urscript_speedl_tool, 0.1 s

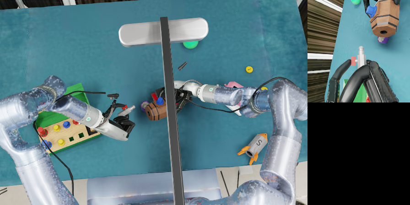R 41 1223 443, -77 27 -58, -47 36 80, 63, tips -13 87 128, -24 138 147, -25 78 85, -39 80 71, -56 81 63. L -91 1156 409, 11 59 80, 31 75 -59, 30, tips 31 92 121, 54 121 140, 40 78 77, 54 79 64, 69 81 54. Camera 1331, 0 94 35, 100 0 0

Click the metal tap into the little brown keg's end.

speedl(in_tool([0.000, 0.000, 0.000, 0.00, 0.00, 0.00]), a=5) # right
rq_move(215) # right
set_thumb([0.000, 0.000, 0.000]) # right
set_index([0.000, 0.000, 0.000]) # right
set_middle([0.000, 0.000, 0.000]) # right
set_ring([0.000, 0.000, 0.000]) # right
set_little([0.000, 0.000, 0.000]) # right
speedl(in_tool([0.018, 0.063, 0.025, 0.15, 0.14, 0.42]), a=5) # left
rq_move(255) # left
set_thumb([0.000, 0.000, 0.000]) # left
set_index([0.000, 0.000, 0.000]) # left
set_middle([0.000, 0.000, 0.000]) # left
set_ring([0.000, 0.000, 0.000]) # left
set_little([0.000, 0.000, 0.000]) # left
